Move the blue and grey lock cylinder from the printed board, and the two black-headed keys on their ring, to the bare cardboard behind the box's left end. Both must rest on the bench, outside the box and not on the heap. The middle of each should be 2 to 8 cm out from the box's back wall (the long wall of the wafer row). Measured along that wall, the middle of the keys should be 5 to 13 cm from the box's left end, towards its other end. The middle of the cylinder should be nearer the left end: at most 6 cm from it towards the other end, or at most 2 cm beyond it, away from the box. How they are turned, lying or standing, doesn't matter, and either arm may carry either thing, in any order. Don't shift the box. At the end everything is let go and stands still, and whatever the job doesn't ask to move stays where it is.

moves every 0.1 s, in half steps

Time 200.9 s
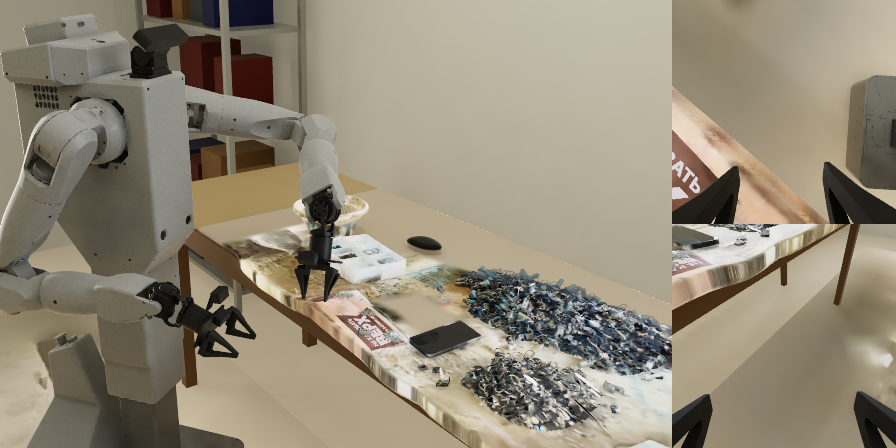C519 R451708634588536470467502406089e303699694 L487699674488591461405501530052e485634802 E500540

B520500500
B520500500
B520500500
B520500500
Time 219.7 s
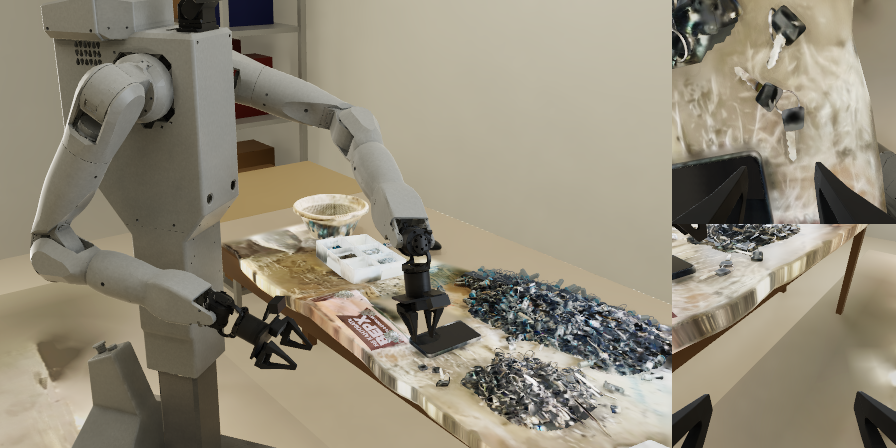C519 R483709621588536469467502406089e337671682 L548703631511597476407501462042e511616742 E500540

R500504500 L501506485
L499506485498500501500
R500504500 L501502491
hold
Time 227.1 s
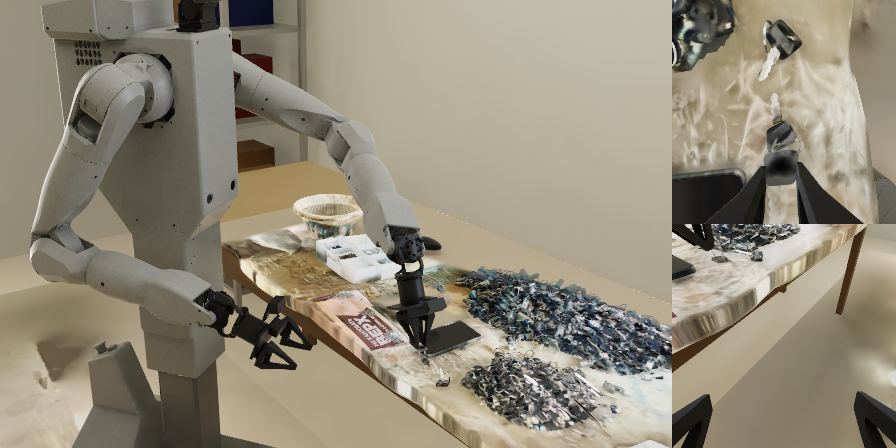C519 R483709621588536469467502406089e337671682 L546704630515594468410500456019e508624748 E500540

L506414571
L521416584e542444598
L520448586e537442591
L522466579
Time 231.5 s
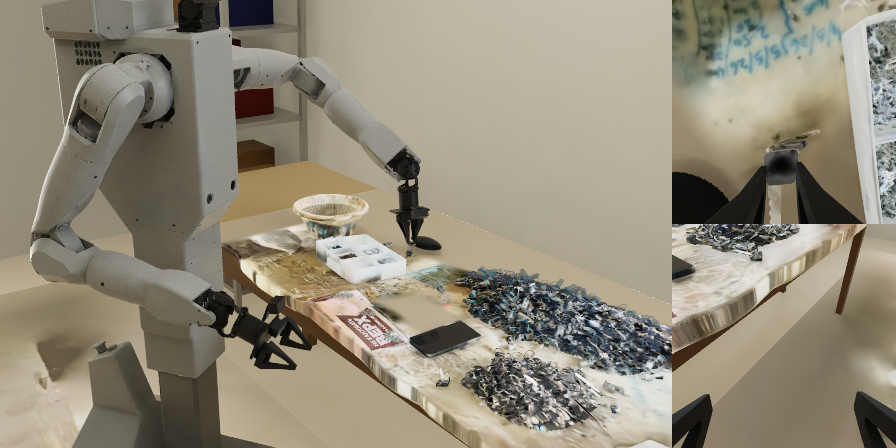C519 R483709621588536469466502406089e336671682 L555705781507598480403502475019e478599852 E500540

L457564568
L460558564
L479534540
L483530528
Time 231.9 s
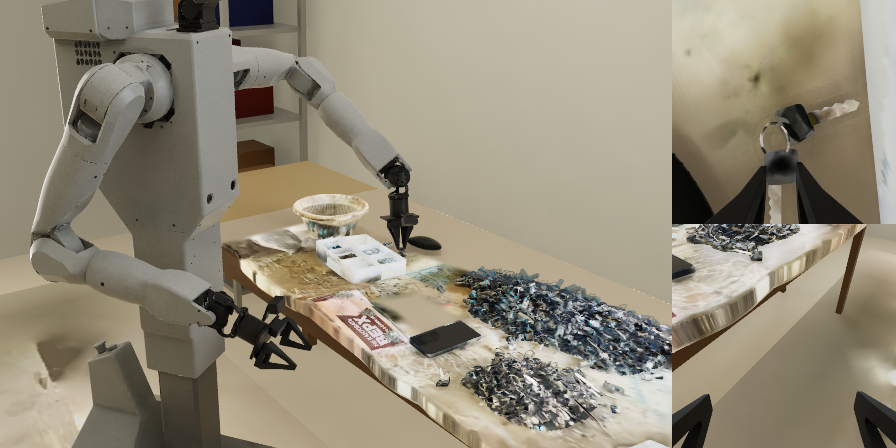C519 R482709621588536469466502406089e336671682 L549714792506598482403501474019e474598855 E500540

L489522515
L495514508
L498510505499502498517
L498508501500502500517
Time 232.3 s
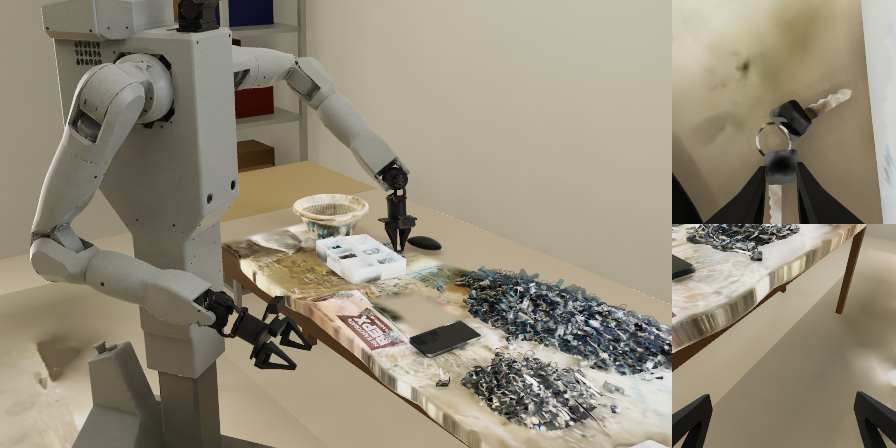C519 R482709621588536469466502406089e336671682 L548716793506598481403501475026e474599855 E500540

L497506499500500500515
L498506501
L497506499
L497506499
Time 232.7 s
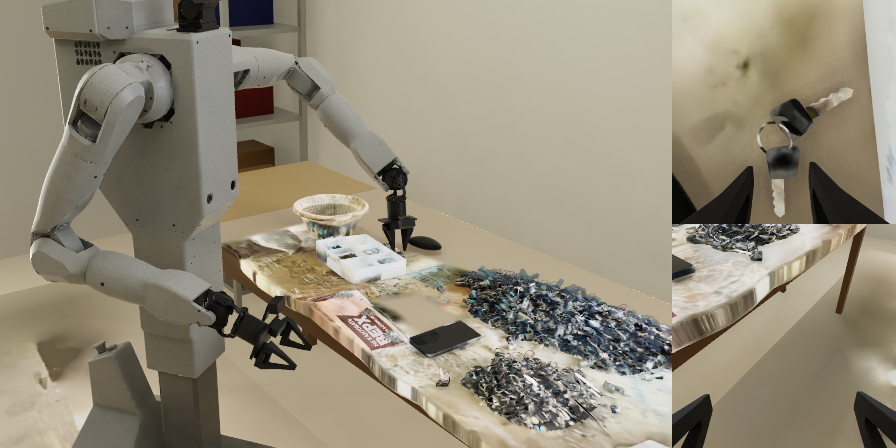C519 R482709621588536469466502406089e336671682 L548716793506598482403502475034e473598856 E500540

L497504499
L500456500
L500406500
L503376503499500498529
L520368501498500494529
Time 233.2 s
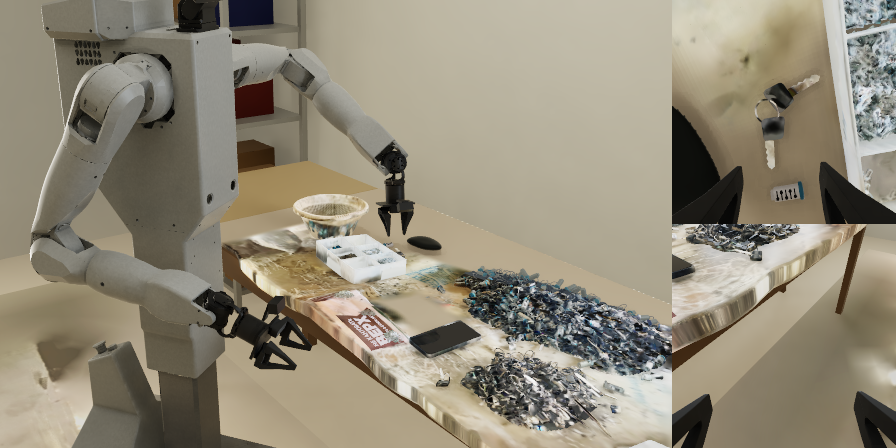C519 R482709621588536469466502406089e336671682 L546703794504598482403499475048e470593859 E500540

L511424502499500496516
L505476502
L496508500
L494510500
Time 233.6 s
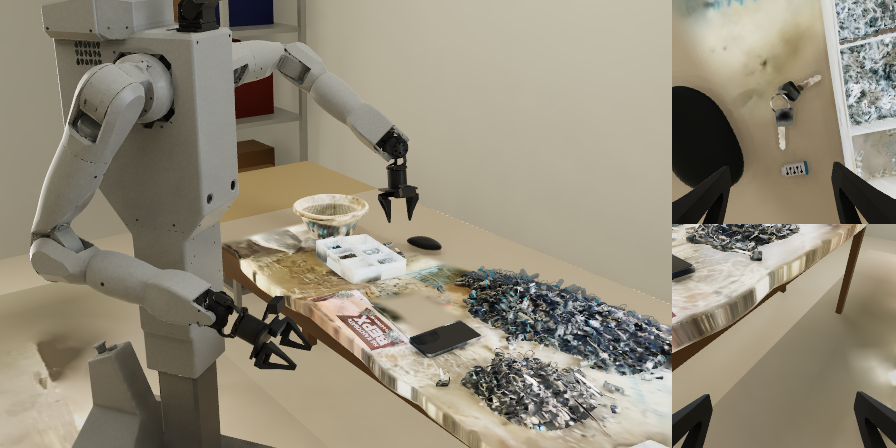C519 R482709621588536469466502406089e336671682 L548692794506598481403501475063e467589862 E500540

L499504498
hold
hold
hold
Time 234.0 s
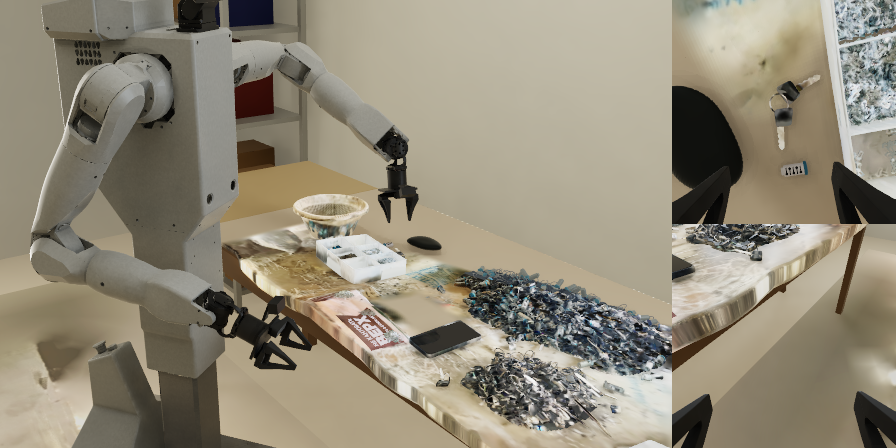C519 R482709621588536469466502406089e336671682 L548692794506598481403501475063e467589862 E500540

hold
hold
L499504498
hold
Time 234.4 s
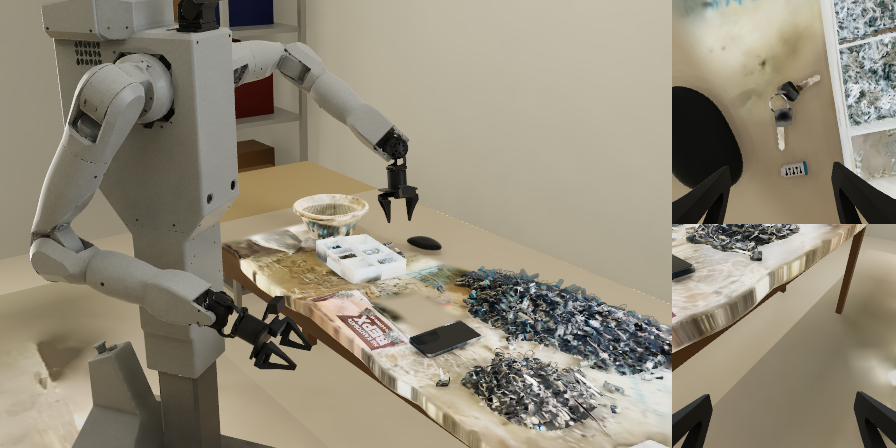C519 R482709621588536469466502406089e336671682 L548692794506598481403501475063e467589862 E500540

hold
hold
hold
hold
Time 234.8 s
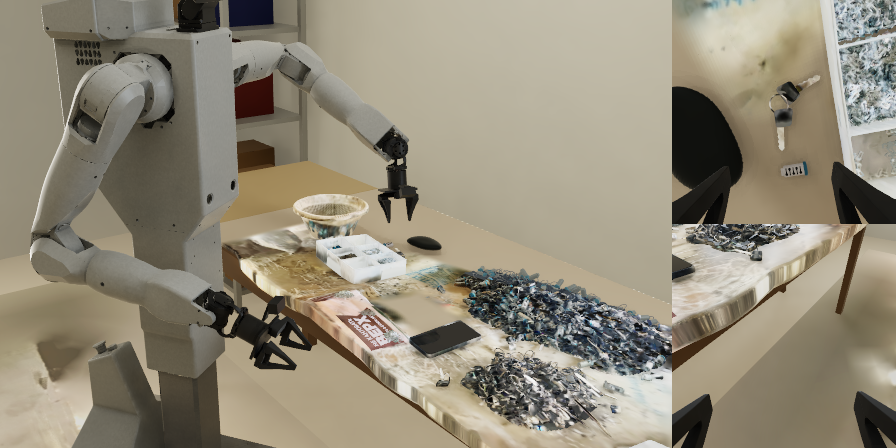C519 R482709621588536469466502406089e336671682 L548692794506598481403501475063e467589862 E500540

hold
hold
hold
hold
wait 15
done
